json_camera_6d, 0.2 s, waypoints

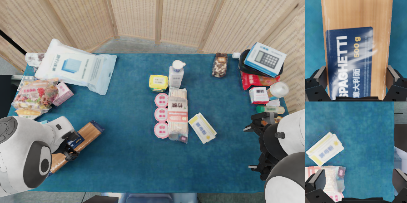R 256 121 412, 0 37 93, -8 93 -37, 85. L -340 189 659, 1 38 92, 69 67 -28, 68. Camera 741, 1 -36 -93
{"right": {"position": [0.256, 0.121, 0.412], "rotation": [0.997, 0.072, -0.032, -0.079, 0.925, -0.371], "gripper": 0.085}, "left": {"position": [-0.340, 0.189, 0.659], "rotation": [0.728, -0.635, 0.257, 0.685, 0.672, -0.282], "gripper": 0.068}}

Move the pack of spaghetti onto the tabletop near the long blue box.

{"right": {"position": [0.256, 0.121, 0.412], "rotation": [0.997, 0.072, -0.032, -0.079, 0.925, -0.371], "gripper": 0.085}, "left": {"position": [-0.348, 0.210, 0.676], "rotation": [0.748, -0.618, 0.243, 0.664, 0.697, -0.270], "gripper": 0.029}}
